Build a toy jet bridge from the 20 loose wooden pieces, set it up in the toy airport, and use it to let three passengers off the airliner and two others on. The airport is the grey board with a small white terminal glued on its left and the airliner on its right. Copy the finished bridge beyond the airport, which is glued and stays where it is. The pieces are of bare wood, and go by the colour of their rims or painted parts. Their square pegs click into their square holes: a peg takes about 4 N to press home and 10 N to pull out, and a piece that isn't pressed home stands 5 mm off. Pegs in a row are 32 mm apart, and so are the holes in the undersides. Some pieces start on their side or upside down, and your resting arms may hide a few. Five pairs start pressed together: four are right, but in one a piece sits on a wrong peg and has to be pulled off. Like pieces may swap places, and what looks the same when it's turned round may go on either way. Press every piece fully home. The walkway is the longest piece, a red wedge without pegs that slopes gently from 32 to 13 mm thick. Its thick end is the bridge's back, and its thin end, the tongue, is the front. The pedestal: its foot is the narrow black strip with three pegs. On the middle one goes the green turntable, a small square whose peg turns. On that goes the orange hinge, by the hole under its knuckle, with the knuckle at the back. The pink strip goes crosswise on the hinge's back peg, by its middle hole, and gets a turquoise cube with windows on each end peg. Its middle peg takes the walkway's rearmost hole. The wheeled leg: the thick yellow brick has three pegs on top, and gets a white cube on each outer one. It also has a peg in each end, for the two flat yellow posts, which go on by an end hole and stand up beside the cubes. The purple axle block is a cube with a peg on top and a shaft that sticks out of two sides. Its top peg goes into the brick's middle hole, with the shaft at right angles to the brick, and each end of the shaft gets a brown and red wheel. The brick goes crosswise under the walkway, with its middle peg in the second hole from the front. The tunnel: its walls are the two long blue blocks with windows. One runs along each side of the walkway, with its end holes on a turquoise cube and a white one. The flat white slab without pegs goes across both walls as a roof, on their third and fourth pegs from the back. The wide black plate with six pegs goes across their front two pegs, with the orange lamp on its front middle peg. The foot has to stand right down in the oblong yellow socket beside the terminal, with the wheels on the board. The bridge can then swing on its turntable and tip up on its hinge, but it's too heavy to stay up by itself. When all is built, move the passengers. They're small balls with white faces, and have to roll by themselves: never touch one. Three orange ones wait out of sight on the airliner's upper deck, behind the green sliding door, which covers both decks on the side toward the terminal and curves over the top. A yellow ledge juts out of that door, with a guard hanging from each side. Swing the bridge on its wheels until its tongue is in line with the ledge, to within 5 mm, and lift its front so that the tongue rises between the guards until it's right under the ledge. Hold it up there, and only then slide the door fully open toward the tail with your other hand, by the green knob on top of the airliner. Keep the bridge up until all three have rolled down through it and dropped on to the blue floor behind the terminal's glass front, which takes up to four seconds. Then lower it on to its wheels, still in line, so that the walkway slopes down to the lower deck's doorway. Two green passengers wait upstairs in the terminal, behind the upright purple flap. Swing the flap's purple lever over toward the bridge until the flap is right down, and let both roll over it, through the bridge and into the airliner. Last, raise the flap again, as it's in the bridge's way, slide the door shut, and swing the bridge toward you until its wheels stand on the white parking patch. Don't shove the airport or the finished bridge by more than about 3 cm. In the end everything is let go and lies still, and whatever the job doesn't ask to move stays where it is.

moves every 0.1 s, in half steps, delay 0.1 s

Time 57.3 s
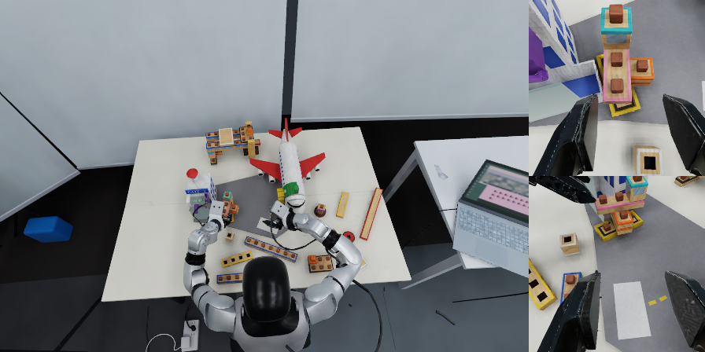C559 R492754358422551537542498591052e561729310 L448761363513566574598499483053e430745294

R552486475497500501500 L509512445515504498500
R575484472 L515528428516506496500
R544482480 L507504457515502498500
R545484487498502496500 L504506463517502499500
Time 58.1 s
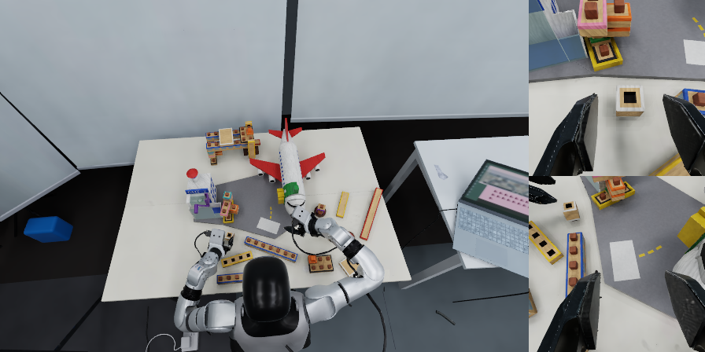C559 R513752350428559536545500589052e572719297 L450770343518556581598498479053e426752267

R564496498488512486500 L505530491509502501500
R574500500486514480500 L504544486
R579502505483518478500 L499530490
R583504505480520474500 L500516496
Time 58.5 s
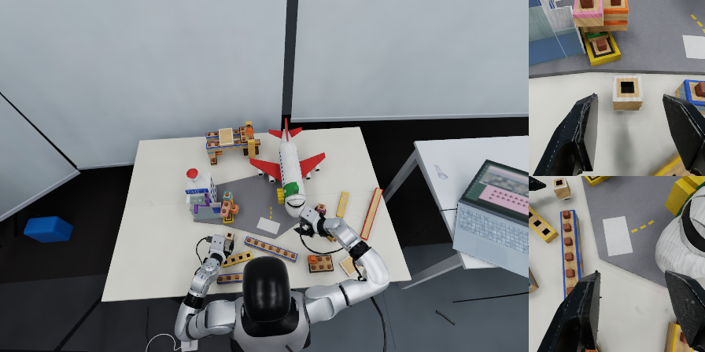C559 R522751349435568534548502588052e573714294 L451774341519551584598499479053e427753261

R570506507484518479500 L499512495
R574514504481518477500 L497512494
R579514507479520473500 L499510495
R596518510476524465500 L497510494
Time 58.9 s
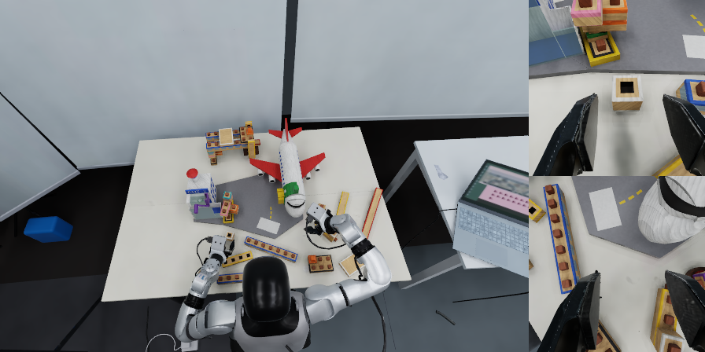C559 R533751349447579532555503584052e573712294 L451774341519550584598500479053e427753261

R598526507475526464500 L499508495
R601536506475526464500 L500506496
R600540508475526464500
R571532505482520475500
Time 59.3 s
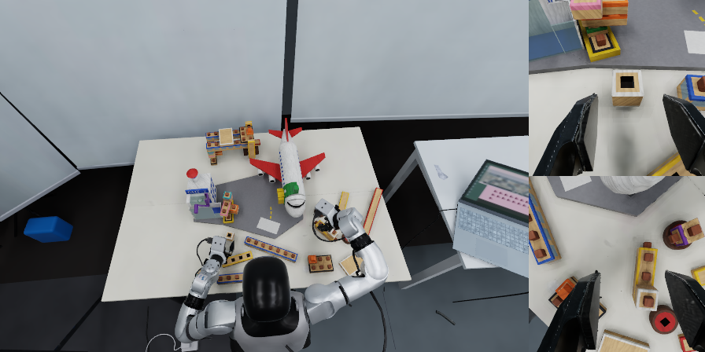C559 R546754350467591526564502577052e571711298 L451776341518551584598499479053e427753260

R548544505487514483500
R529554506492510490500
R522560511493508491500
R523550512496508491500
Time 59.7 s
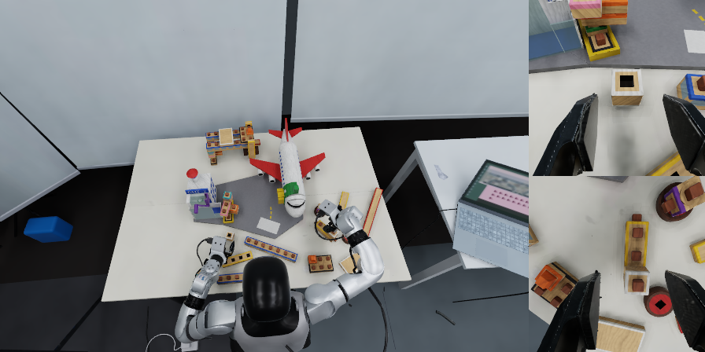C559 R553762351476595519568502573052e570713301 L451776341518551584598499479053e427754260

R518532508500506493500
R515526506500506496500
R510524506
R505522508
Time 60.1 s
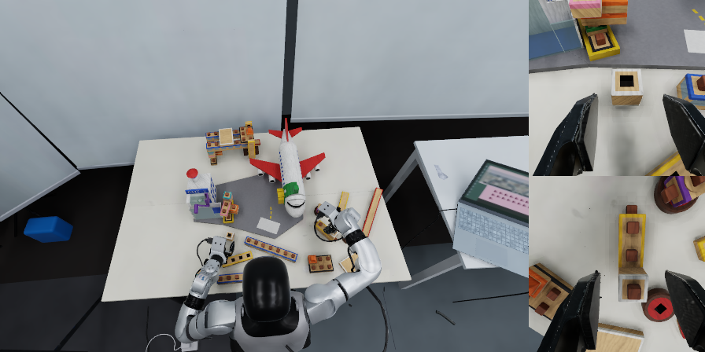C559 R554768352480596518570501572052e569716302 L451776340518551584598499479053e427754260

R503518506
R503516506
R504516505
R504516505
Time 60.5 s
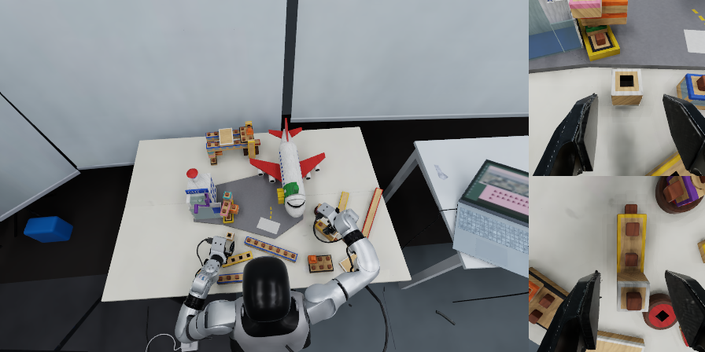C559 R554772352481596519570500572052e569718303 L451776340518551584598499479053e427754260

R504514505
R504508505
R505502503
R505500503
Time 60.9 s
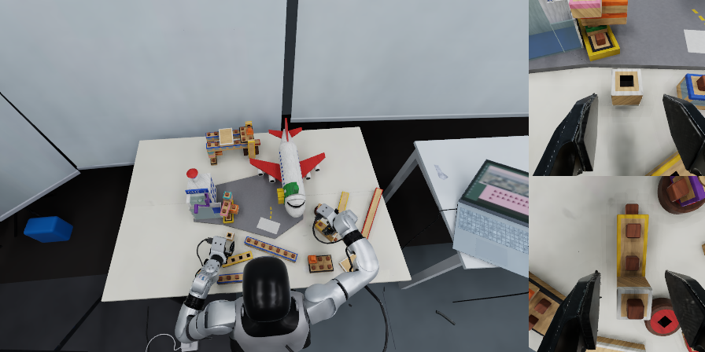C559 R554774352481596519570500572052e568719303 L451776340518551584598499479053e427754260

R505500503
R505500503
R505500503
R503500502
hold
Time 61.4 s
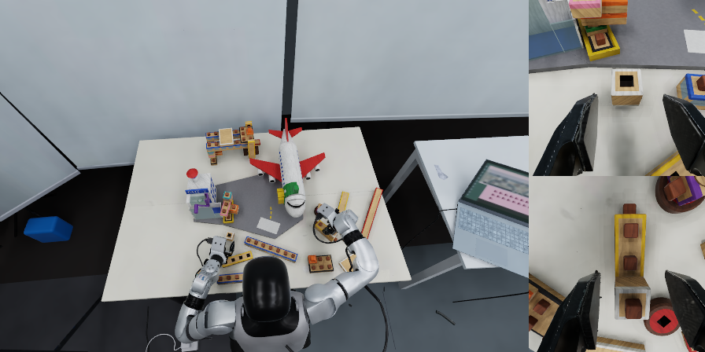C559 R554774353481596519571500571052e568719303 L451776340519551584598499479053e427754260

hold
hold
R498522503 L502520513
R495544509 L503540523
R495556509 L502552529
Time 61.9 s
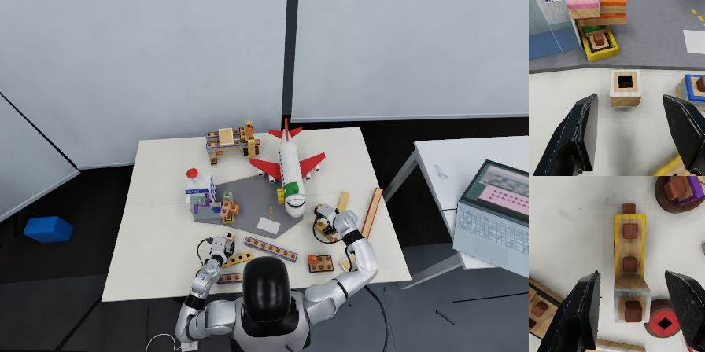C559 R554776353480596519571501571052e568721304 L452777341519551584598499479053e428754261

R500552507 L501552526
R507540504 L501542522
R505528503 L501532517
R505514503 L499518509
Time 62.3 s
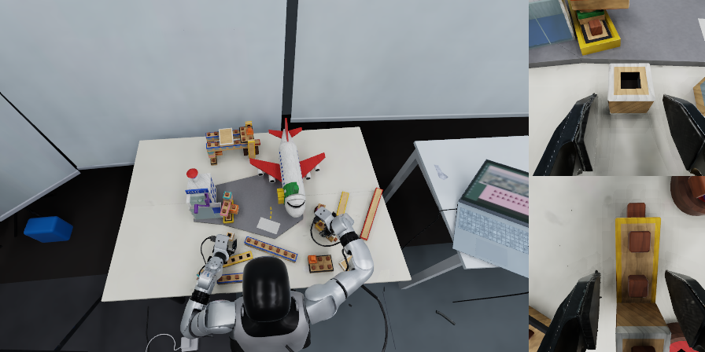C559 R553785354479596519571502570052e567725305 L452785346519551584598499479053e430757264

R504508500 L500508504
R504504500
R503502499
R504502498498500496466 L499500502500500500465
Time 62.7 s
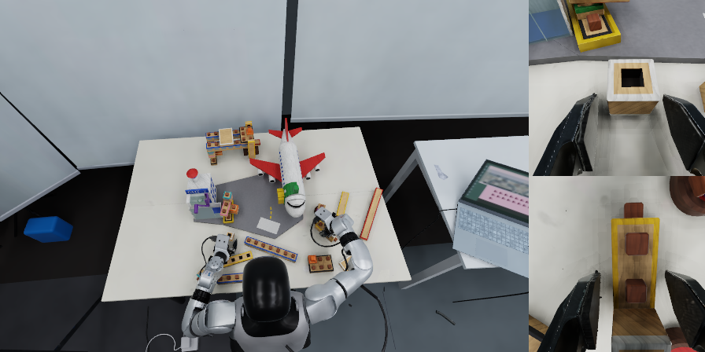C559 R553786354479596520571501570052e566726305 L452786346518551584598499479053e431757264

R504502498498500496466 L499500502500500500465
R503500499499500497478 L499498502500500500477
R503500499499500497488 L499498502500500500488
R501500498499500497488 L499498502500500500488
